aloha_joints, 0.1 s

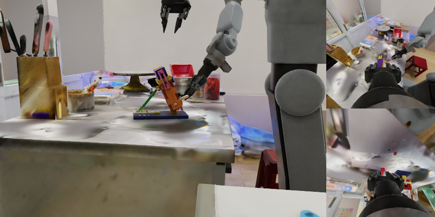R joints -140 -33 49 127 -90 -8 -30, 384 -194 49, 55 32 -77, -50 87 0, 20. L joints 101 36 -59 -123 -100 22 15, 417 49 316, 30 -64 -71, -91 -42 0, 38. Camera 256 1110 236, 17 -97 -18, -99 -17 0
[1.755, 0.629, -1.038, -2.154, -1.754, 0.390, 0.257, 0.37, -2.449, -0.575, 0.863, 2.214, -1.568, -0.143, -0.527, 0.20]

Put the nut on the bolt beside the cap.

[1.755, 0.629, -1.038, -2.154, -1.754, 0.390, 0.257, 0.38, -2.491, -0.607, 0.890, 2.179, -1.560, -0.160, -0.521, 0.19]
